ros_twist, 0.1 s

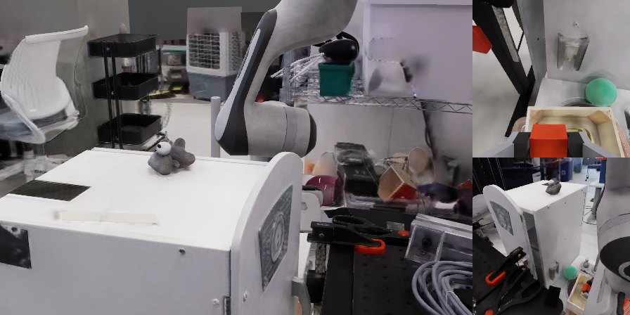R 385 -279 -231, -12 53 -84, 98 20 -1, 27. Camera 215 527 242, 26 -91 -33, -96 -28 0

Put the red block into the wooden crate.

twist: {linear: {x: 0.006, y: 0.001, z: -0.097}, angular: {x: 0.00, y: 0.00, z: 0.00}}
gripper: {position: 0.022}
